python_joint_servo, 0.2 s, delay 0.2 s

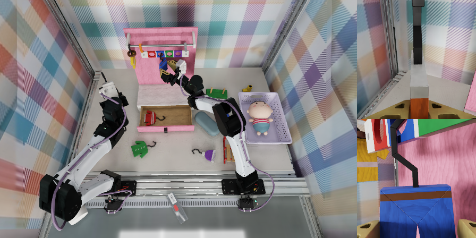R joints 30 134 93 64 -25 10, 523 63 276, 53 78 34, 83 -56 0, 54. L joints -21 60 42 12 -45 -4, 353 294 312, 91 40 -8, 40 -91 1, 10. Camera -161 1 954, 50 0 -87, -1 -100 -1
right.servo_j([0.515, 2.343, 1.619, 1.117, -0.444, 0.174])
right.gripper.move(0.054)
left.servo_j([-0.372, 1.050, 0.737, 0.216, -0.792, -0.067])
left.gripper.move(0.010)

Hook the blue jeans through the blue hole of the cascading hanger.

right.servo_j([0.516, 2.335, 1.595, 1.111, -0.452, 0.175])
right.gripper.move(0.014)
left.gripper.move(0.000)
